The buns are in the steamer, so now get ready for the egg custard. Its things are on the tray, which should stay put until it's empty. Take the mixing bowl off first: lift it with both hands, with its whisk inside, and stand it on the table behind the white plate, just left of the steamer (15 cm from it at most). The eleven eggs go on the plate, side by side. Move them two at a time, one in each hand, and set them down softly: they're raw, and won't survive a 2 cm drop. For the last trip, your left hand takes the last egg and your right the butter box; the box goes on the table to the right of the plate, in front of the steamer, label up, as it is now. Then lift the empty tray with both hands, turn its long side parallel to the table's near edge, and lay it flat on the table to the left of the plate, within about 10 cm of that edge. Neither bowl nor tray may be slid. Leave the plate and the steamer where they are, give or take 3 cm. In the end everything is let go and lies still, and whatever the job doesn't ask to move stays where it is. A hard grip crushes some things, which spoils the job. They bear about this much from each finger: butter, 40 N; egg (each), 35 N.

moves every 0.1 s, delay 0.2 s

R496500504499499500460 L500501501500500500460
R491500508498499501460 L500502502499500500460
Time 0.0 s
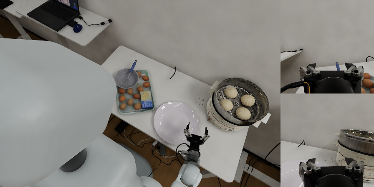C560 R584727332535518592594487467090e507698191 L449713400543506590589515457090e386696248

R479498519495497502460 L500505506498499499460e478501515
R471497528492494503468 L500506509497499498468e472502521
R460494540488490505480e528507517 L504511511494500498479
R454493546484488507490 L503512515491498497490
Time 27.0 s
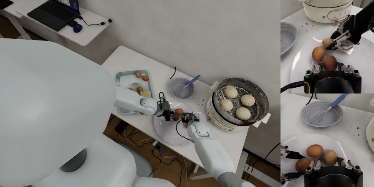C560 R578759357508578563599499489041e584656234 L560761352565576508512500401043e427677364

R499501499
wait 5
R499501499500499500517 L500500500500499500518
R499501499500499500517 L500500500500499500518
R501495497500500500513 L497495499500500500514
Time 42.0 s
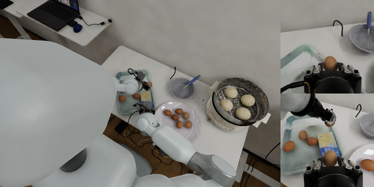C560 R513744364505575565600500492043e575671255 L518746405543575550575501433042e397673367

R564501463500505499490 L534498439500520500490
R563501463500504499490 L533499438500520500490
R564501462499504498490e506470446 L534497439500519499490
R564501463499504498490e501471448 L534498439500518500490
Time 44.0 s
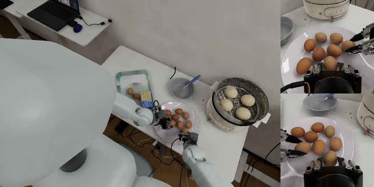C560 R572759330514575564598499481050e583647213 L553761341564576514520501402050e425677364

R498478488 L489481498
R497468486 L484472498
R488467496501499500500 L475468501500500498500e475482515
R481472505501498500500 L466469505e466479516
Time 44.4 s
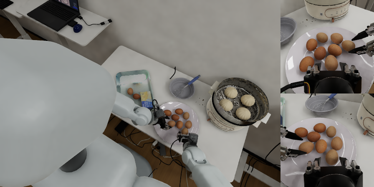C560 R569754327513576564598499481058e583644211 L550756341563576515521501402058e422675366

R466482523500496500500 L454479514501498498500
R457489536500495500500 L448487519501497498500
R445493549502492501500 L443496522500496498500
R441495552502490501500e497544541 L443498523500495497500
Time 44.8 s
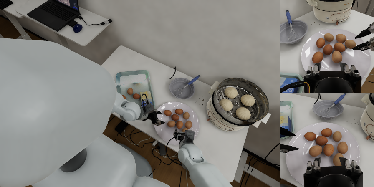C560 R561746329512576563599498484058e583644211 L534746346565574517524502403058e406668370

R441496553502489501500e494544545 L442501524501494497500
R441498552502490501500 L442501524501494497500e436486482
R441499550501489501500 L442501523500494497500e438485477
R441496552501488501500 L443500525500494496500
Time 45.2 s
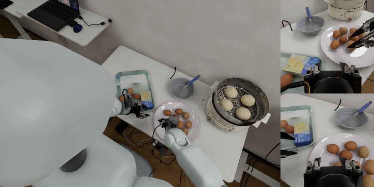C560 R539745348503576565600498497058e582658227 L511745358567570524532502405058e382661368

R442496552501488501500 L444500526501494496500
R441496552501489501500 L442502526501494497500
R442497551501489500500e482507567 L442502525501495498500
R441497551501489500500e479501569 L442502527501495498500
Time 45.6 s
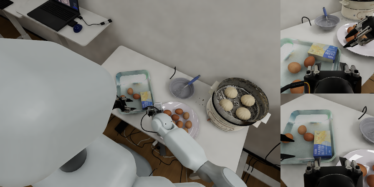C560 R518745367492576565599499513058e577669249 L488745369569566531540501409058e359652359

R443496551501491500500 L449504526501496499500e471477476
R443496550501492500500 L454507524500497500500e478482479
R450502543500494500500 L471509520
R459505537500496500500e472492548 L482513518501498500500
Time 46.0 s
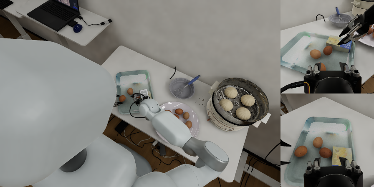C560 R496745386484576564597499525058e568671273 L467746379569563536546501411058e346641350

R475509524e483486535 L496512511
R488508515 L502512505
R498506507 L503507501
R499502503e499495505 L500503500
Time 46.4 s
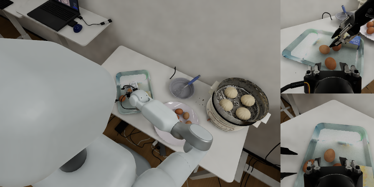C560 R483748398481575563596500530058e559670288 L461750386568563538548501412058e344640349

Re501495503
R501499502
R501499502
hold
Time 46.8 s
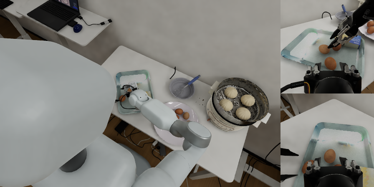C560 R482749399481576563595499530058e558669291 L462751386568563538548501412058e345642349

hold
hold
hold
hold
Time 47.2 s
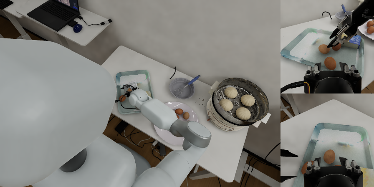C560 R483749399481575563595499530058e557669291 L462751386568563538548501412058e346642350

R499506503 L504506502
R498512507 L508511504
R496522512 L514521507
R493530515e481502516 L517527510
R494526511e484499515 L513522509
R496516508 L507515507
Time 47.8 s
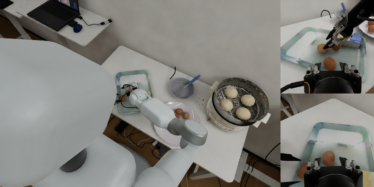C560 R482755403481575563596500530058e554670293 L467757388569563537547501412058e349647352

R498505505 L502507504
R499502501 L501502501
hold
hold
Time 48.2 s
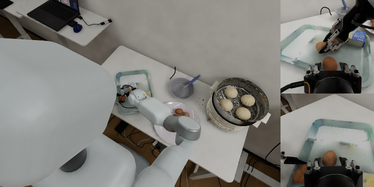C560 R481761406481576563595499530058e550670297 L470762389568563537547501412058e353652354

R499500500501499500492 L499500502500500500492
R498500499501499500492 L498500502500500500492
R499501499500500500484 L499500502500500500484
R500500499500500500484 L500499501500500500484
R500495500500500500484 L500495501500500500484
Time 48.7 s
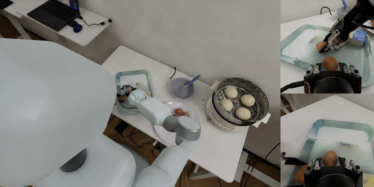C560 R480761406481575563595499530050e550670297 L469762390568563537547501412050e353652354

R500489500500500500484e505490503 L500491501500500500484
R503474499500501500492e511484502 L501481501500500500492
R506463499501501500492 L503471501500500500492
R514463491501502500492 L511467498500501499492
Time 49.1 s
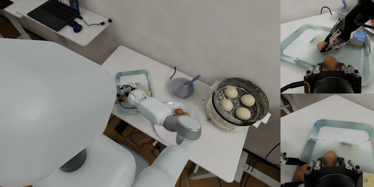C560 R480758405481576562595500530044e552668297 L468760389568564537547501412045e352650354

R523469482501504500490 L517467494
R537481468500507500490 L528474486501503499490
R546489459500509500490e538490462 L537479481501504499490
R552496453500512500490e536493455 L548487475500506498490
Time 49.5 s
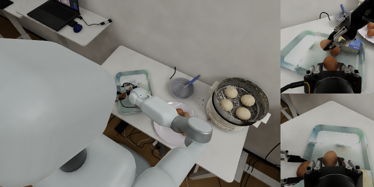C560 R485746399483575564596499526044e560663292 L472750388568564536546501411045e351647353

R553500450500514500490 L552492473500507498490e522528509
R551502448500516500490 L552495472500508499490e525531508
R551502448499516500490 L551496472500508499490
R549501448499516501490 L551497473500508499490
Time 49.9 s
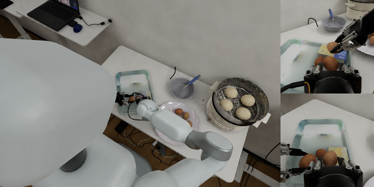C560 R504744382495575566600499509044e573661275 L490746378571564530539501408045e358654357

R551500449499517500490 L551497474501509499490
R551501448499517500490e512501441 L551497474501509499490
R550501449500517500490e509500440 L551498474500508500490e538528504
R551502447500517501490 L551499474500508500490e539529501
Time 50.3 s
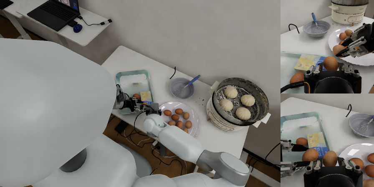C560 R524744362510575565599499486044e580660255 L511746365575563521527501404045e372665361

R551502447499515500490 L551499475500507499490
R552502449499513499490 L544505478501505500490
R551503450499512499490 L539509481501504500490
R542513457499509499490e498485457 L527519487500503500490
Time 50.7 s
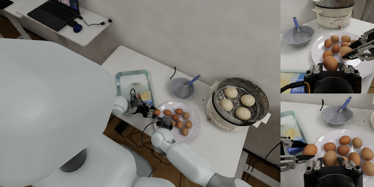C560 R543744342524575562594500465044e583657234 L531746354576563513516500401045e388675362

R533521465499506499490e496493468 L519525492500502500490
R520530478499504500490 L508528498
R512533488 L503526498
R503526495 L500519501
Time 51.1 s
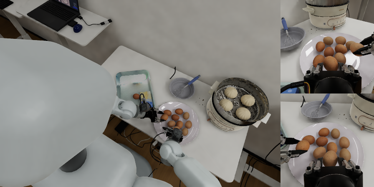C560 R557750328531575559589499455044e583652220 L542754348577563510512501401045e399681361

R499517497 L500512500
R498507500 L501504500e499505496
R499503500 Le498504496
hold
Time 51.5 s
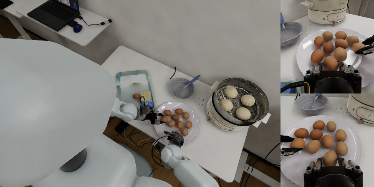C560 R559759326531575558589499454044e582655220 L542760348577563510512501401045e401683360

hold
hold
hold
R500500501500501500518 L500500500500500500514
R500499501500501500518 L500500500500500500512
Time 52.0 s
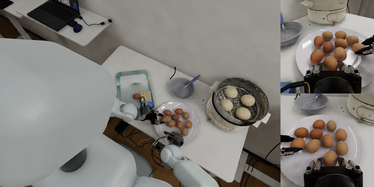C560 R559759326531575558589499454044e582655221 L542761348577563510512501401045e400684359

R498494498500500500514 L496495500500500500509
R498489495 L493490499
R495477490 L484479500
R492467487 L477470499
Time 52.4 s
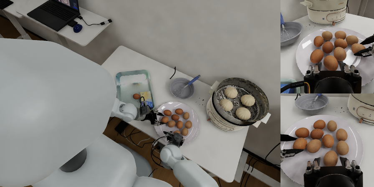C560 R558758325531575558589499454061e582655220 L541760348577563510512501401055e399683359

R486467497501498500500 L471468507500501500500
R482472507501496500500 L468471511500502501500
R476482525502492500500 L462481527501503502500
R470489539503489500500 L459487534500504503500
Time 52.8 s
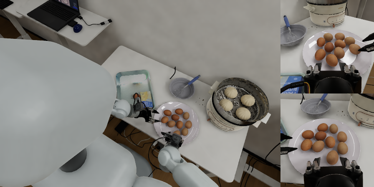C560 R553748322530576558590499455061e583651217 L530750350576564509511501401055e388677361

R463494552503484500500e497526529 L454494547501504505500
R459495559504480500500e495528533 L454496550500504506500
R458496561505480500500 L452499555501504506500e471472497
R458497559504479499500 L452500555501504506500e474476495
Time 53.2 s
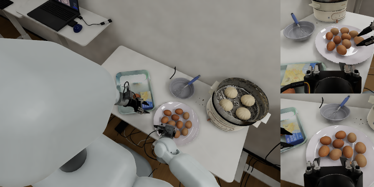C560 R540744338518574565597499474061e583656226 L513746363573568503504500400055e374663364

R459494560504481499500 L455501553501502505500
R460495559503483500500 L458501551501502504500
R464495552503487500500 L469505539501501503500
R471495545503492499500e487514539 L478509532
